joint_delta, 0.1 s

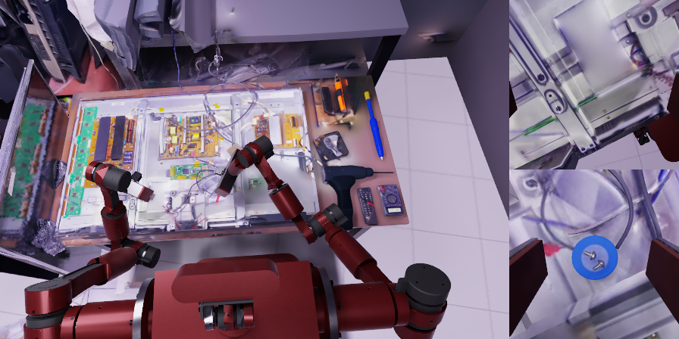R joints 144 -109 -114 -60 20 98 -28, 480 55 59, 15 31 -94, 90 -43 0, 62. L joints -112 -99 110 -128 -2 141 6, 428 346 138, 16 -9 -98, -49 -87 0, 91. Camera -4 -47 1244, 40 -1 -92, -7 -100 -1

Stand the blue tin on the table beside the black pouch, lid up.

R500500500499500500500500 L500500500500500500502501
